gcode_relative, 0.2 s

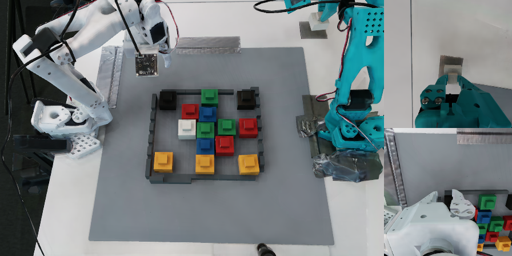R -116 -98 67, -2 3 -100, -6 100 4, 20. L -280 214 53, -9 3 -100, 98 17 -9, 15. Camera 247 4 547, -44 -6 -90, -8 100 -3

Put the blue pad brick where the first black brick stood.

T1 G91 G1 X-27.2 Y-10.5 Z1.1 A0.7 B1.5 C0.5 S19.5
T2 G91 G1 X10.9 Y-7.2 Z11.4 A-0.2 B0.6 C-0.3 S0.0
